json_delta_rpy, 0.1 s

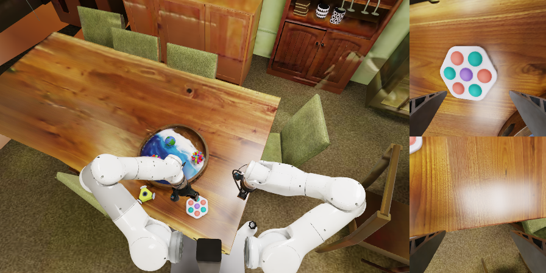R 341 -151 132, 17 5 -98, 90 -42 13, 81. L 293 132 93, -11 -24 -97, 41 88 -26, 81. Camera -121 20 1319, 54 4 -84, 6 -100 0

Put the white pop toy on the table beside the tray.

{"done": true}
